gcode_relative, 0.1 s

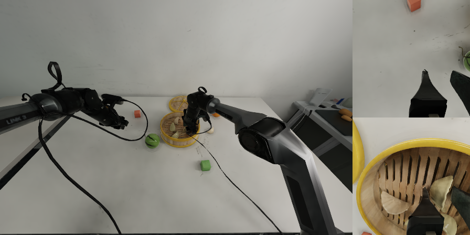R 458 -40 48, 18 10 -98, -94 -26 -20, 40. L 385 280 145, 41 -2 -91, -24 -97 -8, 38. Camera 19 32 529, 74 -2 -68, -1 -100 2

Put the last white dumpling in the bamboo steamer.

T1 G91 G1 X0.1 Y-1.2 Z8.7 A0.3 B-0.4 C-0.1 S40.2
T2 G91 G1 X0.0 Y0.0 Z0.0 A0.0 B0.0 C0.0 S40.1
